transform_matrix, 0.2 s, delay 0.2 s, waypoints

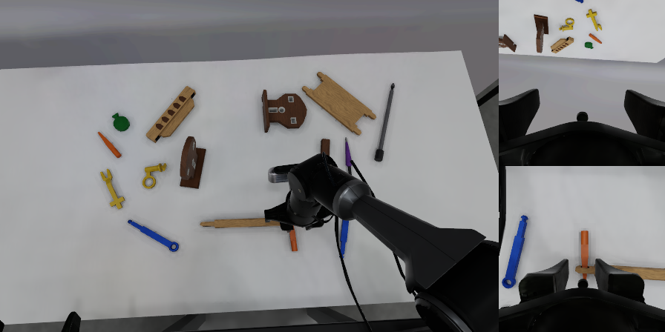R 272 -87 74, -21 -2 -98, -7 100 0, 34. L 116 306 303, 85 1 -53, -4 100 -5, 99. Camera 177 18 774, 31 -1 -95, -3 -100 0
right matrix: -0.975 -0.071 -0.209 0.272 -0.069 0.997 -0.017 -0.087 0.209 -0.002 -0.978 0.074; gripper: 0.034
left matrix: -0.530 -0.045 0.847 0.116 -0.070 0.998 0.009 0.306 -0.845 -0.054 -0.532 0.303; gripper: 0.099

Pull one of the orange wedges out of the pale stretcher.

right matrix: -0.973 -0.070 -0.219 0.273 -0.067 0.998 -0.021 -0.084 0.219 -0.006 -0.976 0.070; gripper: 0.033
